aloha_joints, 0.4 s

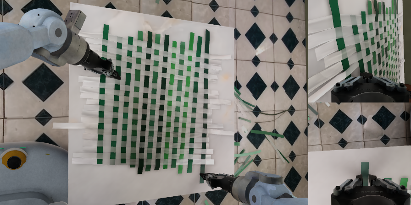R joints -71 -29 -42 104 -78 6 15, 66 -603 12, 0 0 -100, 7 100 0, 15. L joints -10 -91 82 -54 -145 41 5, 395 -299 9, -28 -78 -56, -18 -53 83, 0. Camera 306 -20 849, 1 -43 -90, -1 -90 43
[-0.175, -1.595, 1.424, -0.937, -2.528, 0.715, 0.093, 0.00, -1.245, -0.508, -0.738, 1.809, -1.364, 0.098, 0.263, 0.15]

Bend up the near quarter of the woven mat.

[-0.175, -1.593, 1.426, -0.937, -2.529, 0.714, 0.088, 0.00, -1.246, -0.573, -0.707, 1.825, -1.350, 0.182, 0.305, 0.00]
